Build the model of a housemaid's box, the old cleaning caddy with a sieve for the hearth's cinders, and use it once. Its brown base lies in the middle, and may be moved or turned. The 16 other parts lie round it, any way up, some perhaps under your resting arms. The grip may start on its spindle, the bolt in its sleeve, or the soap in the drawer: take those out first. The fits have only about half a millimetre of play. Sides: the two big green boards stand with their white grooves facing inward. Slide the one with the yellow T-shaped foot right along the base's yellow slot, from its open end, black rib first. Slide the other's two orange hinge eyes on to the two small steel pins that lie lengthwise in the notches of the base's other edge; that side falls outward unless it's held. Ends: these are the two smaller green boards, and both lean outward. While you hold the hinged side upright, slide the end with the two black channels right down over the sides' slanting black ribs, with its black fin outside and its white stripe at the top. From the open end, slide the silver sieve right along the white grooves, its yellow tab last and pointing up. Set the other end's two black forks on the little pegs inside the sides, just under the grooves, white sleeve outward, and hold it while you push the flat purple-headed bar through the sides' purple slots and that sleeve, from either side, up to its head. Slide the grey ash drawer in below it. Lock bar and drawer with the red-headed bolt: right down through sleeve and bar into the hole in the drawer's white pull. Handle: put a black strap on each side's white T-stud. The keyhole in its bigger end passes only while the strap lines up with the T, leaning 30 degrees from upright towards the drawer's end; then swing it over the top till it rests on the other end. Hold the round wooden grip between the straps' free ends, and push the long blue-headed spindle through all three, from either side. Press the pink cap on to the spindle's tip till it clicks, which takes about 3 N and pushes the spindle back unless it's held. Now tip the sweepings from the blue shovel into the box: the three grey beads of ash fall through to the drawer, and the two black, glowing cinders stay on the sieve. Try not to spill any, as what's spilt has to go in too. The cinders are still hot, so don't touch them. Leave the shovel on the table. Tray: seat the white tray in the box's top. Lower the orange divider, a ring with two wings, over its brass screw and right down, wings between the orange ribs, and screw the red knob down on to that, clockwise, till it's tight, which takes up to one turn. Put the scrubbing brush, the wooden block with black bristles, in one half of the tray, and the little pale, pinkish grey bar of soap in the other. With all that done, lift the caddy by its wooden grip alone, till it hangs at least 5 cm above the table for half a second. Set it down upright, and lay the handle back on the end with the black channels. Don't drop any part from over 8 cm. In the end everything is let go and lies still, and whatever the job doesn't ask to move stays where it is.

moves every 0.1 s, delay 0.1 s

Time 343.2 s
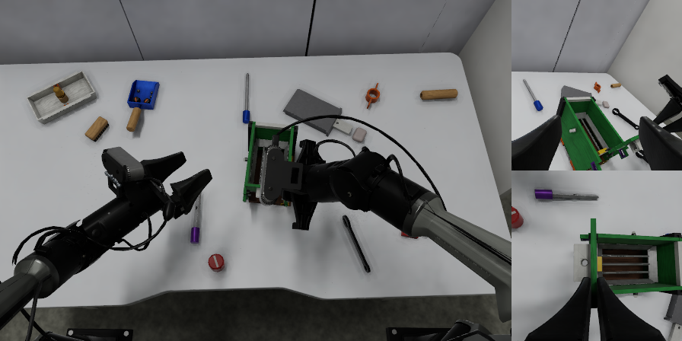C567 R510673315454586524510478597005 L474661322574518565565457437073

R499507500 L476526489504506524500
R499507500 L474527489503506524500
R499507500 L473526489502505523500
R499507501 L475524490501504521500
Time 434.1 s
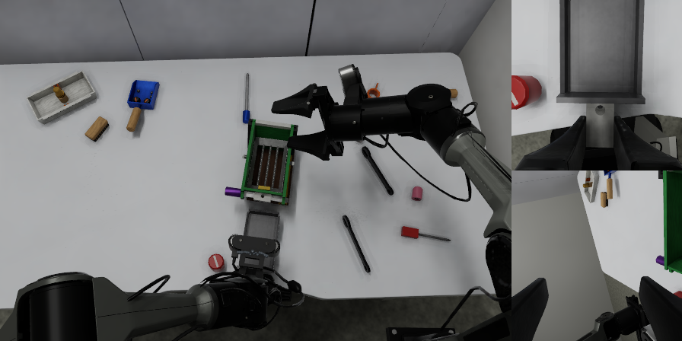C567 R511653336409537517533591476081 L499708280506597525599498486024

L496504509
L497502510
L499501511
L500500510
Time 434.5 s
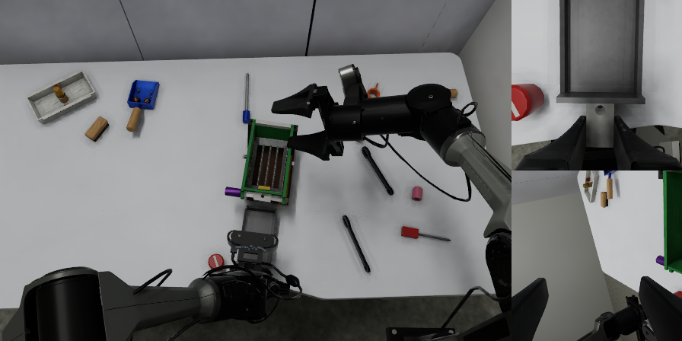C567 R511653336409537517533591476081 L498710282505597525599499487024

L501500507
L500500504
L499500503
L499499502
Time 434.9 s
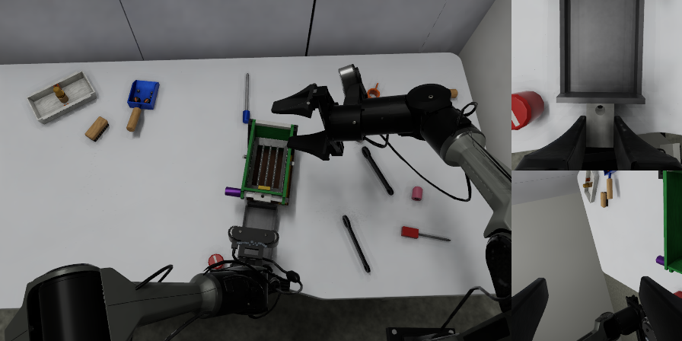C567 R511653336409537517533591476081 L498710284504597525599499487024

L499499502
L499499502
L499499502
L499499502
L500500502
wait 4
L499500502
L499500503
L499499503
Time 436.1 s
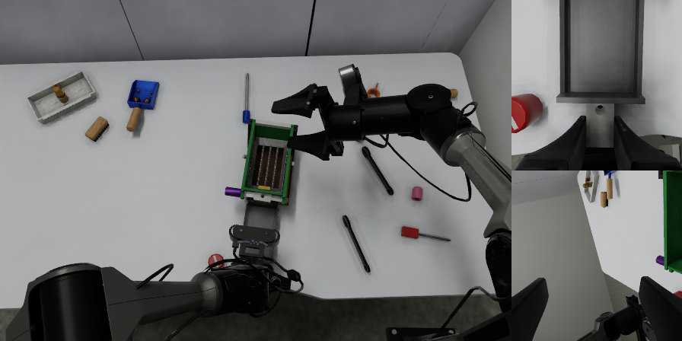C567 R511653336409537517533591476081 L498710285505597525599499487024

L500499503
L500500503
L499500503
L499500503
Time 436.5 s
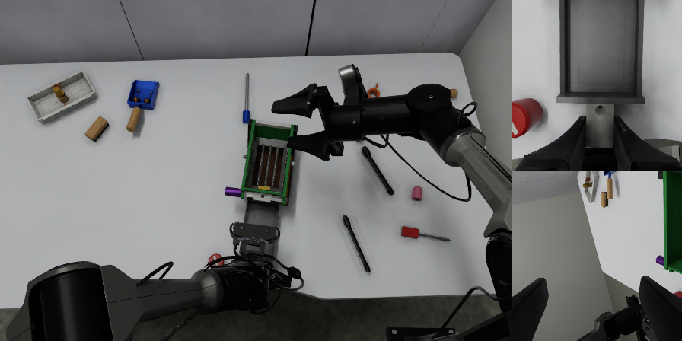C567 R511653336409537517533591476081 L499710286505597526599499487024

L499500504
L500500503
L500499503
hold
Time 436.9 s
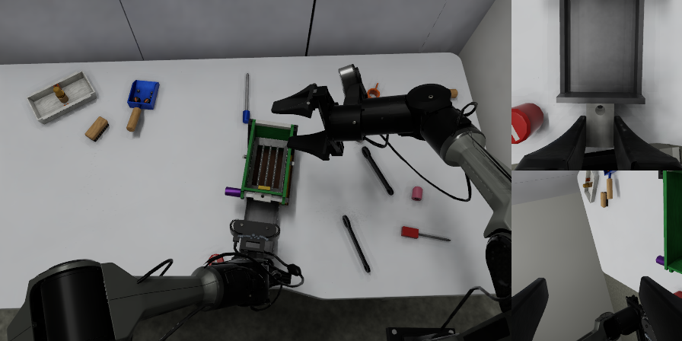C567 R511653336409537517533591476081 L499710287505597526599499486024

hold
L498500500
L498501499
L498501499
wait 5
L499500501
L500500504
L500500506
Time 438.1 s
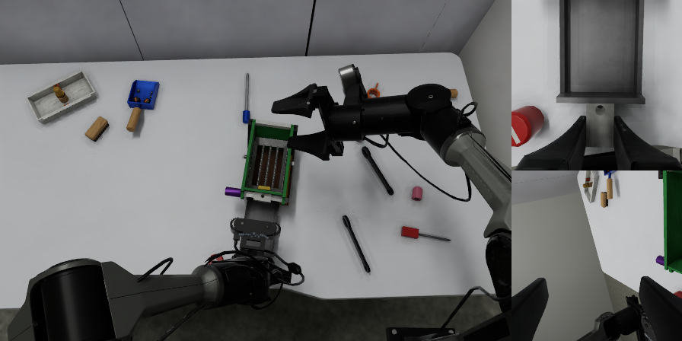C567 R511653336409537517533591476081 L499709288504597526599499486024

L501499507
L501500506
L501500505
L502500502
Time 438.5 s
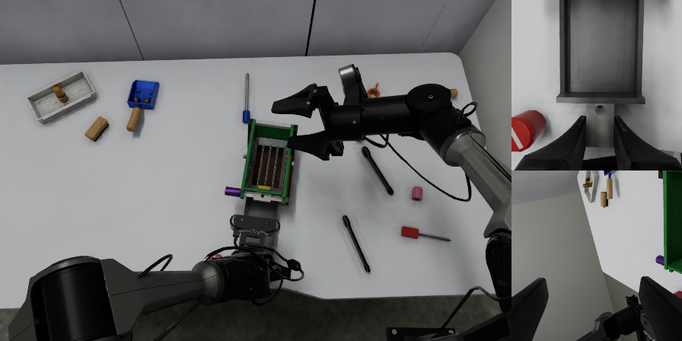C567 R511653336409537517533591476081 L498709289504597525599499487024

L502500501
L502500501
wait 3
L502500503
L501500505
L501500506
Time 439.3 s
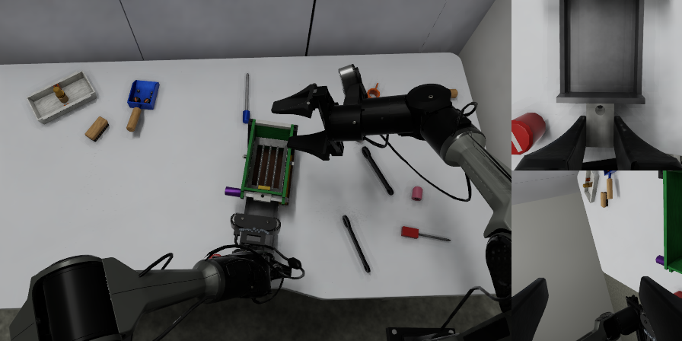C567 R511653336409537517533591476081 L499709290504597526599499487024

L501500506
L502500506
L502500506
L501500504
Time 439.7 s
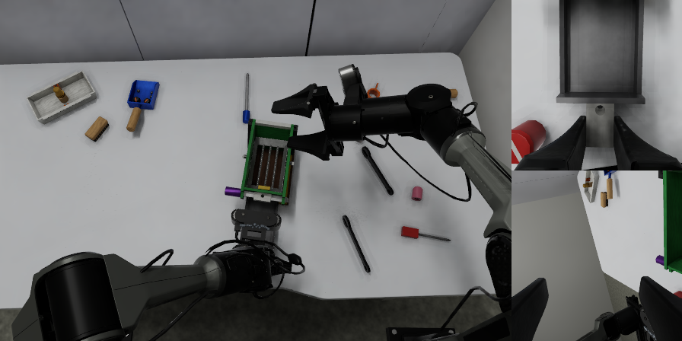C567 R511653336409537517533591476081 L499709292504597526599500486024

L500500502
hold
hold
hold
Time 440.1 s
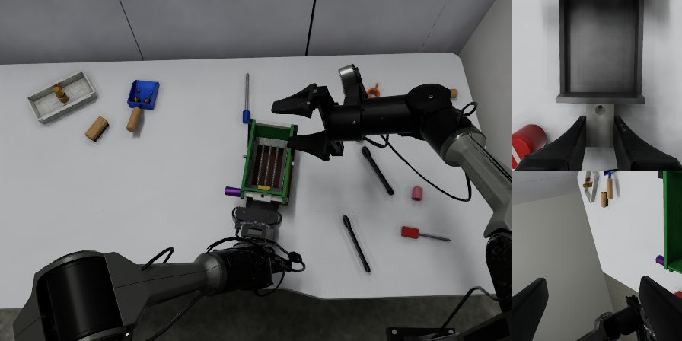C567 R511653336409537517533591476081 L499710293504597526599500486024

L502500507
L503500514
L503500518
L503500519
L503499519
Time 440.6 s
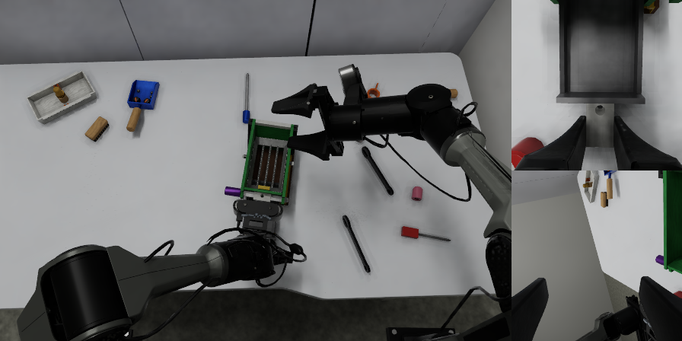C567 R511653336409537517533591476081 L500710297504597526599499486024

L502499519
L502499518
L502499518
L502499519
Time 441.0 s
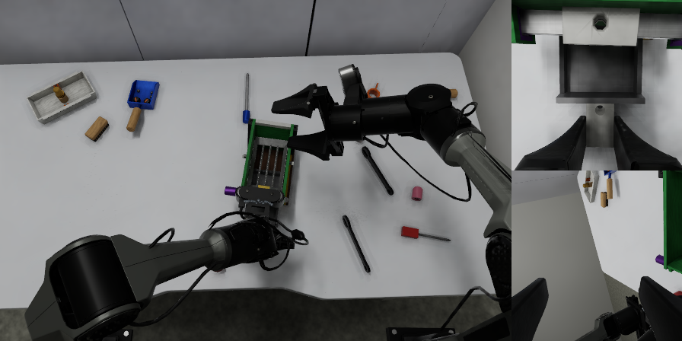C567 R511653336409537517533591476081 L501709303505597526599499487024

L502499519
L501500513
L501500510
L501500509
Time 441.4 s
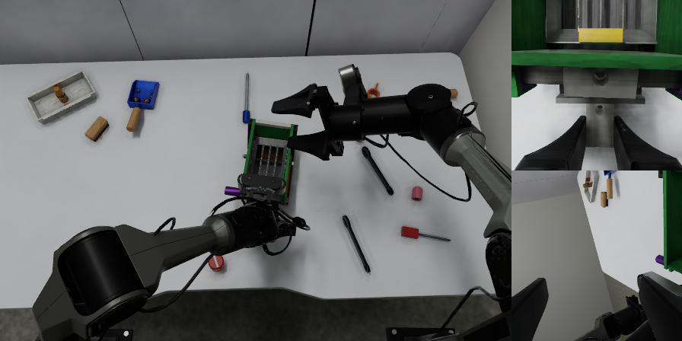C567 R511653336409537517533591476081 L502709309505597526599499486024

L501499509
L501499508
L501500508
L500500508
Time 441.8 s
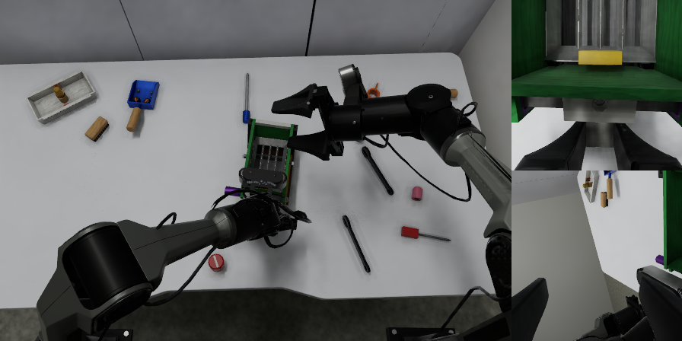C567 R511653336409537517533591476081 L502709312505597526599499486024

L501500508
L500500505
hold
hold
